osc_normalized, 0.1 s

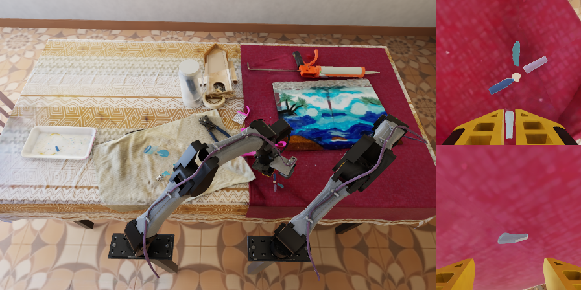R 282 -529 38, -18 13 -98, -60 -80 0, 51. L 263 -218 53, -17 -33 -93, -85 53 -4, 4. Camera -148 -16 955, 50 0 -87, 1 -100 1

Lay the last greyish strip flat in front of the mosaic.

[0.000, 0.000, 0.000, 0.000, 0.000, 0.000, -0.11, 0.000, 0.000, 0.000, 0.000, 0.000, 0.000, 1.00]
